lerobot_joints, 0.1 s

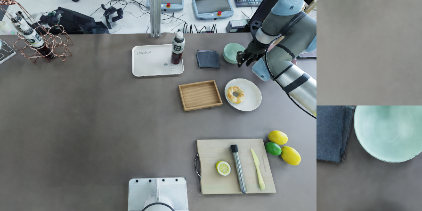R joints 63 -61 82 -88 128 29, 645 -449 146, -2 -2 -100, 10 -99 2, 40. L joints -88 -86 -97 -89 -130 -2, 466 835 228, -1 11 -99, -1 -99 -11, 88. Camera 175 -4 810, 36 -1 -93, -2 -100 0
{"right_j1.pos": 62.8, "right_j2.pos": -61.0, "right_j3.pos": 81.6, "right_j4.pos": -88.2, "right_j5.pos": 127.7, "right_j6.pos": 29.0, "right_grip.pos": 45, "left_j1.pos": -87.8, "left_j2.pos": -86.4, "left_j3.pos": -97.2, "left_j4.pos": -88.8, "left_j5.pos": -129.7, "left_j6.pos": -2.2, "left_grip.pos": 100}

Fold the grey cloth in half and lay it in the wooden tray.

{"right_j1.pos": 58.7, "right_j2.pos": -50.7, "right_j3.pos": 72.1, "right_j4.pos": -84.6, "right_j5.pos": 126.0, "right_j6.pos": 34.6, "right_grip.pos": 46, "left_j1.pos": -87.8, "left_j2.pos": -86.4, "left_j3.pos": -97.2, "left_j4.pos": -88.8, "left_j5.pos": -129.7, "left_j6.pos": -2.2, "left_grip.pos": 100}
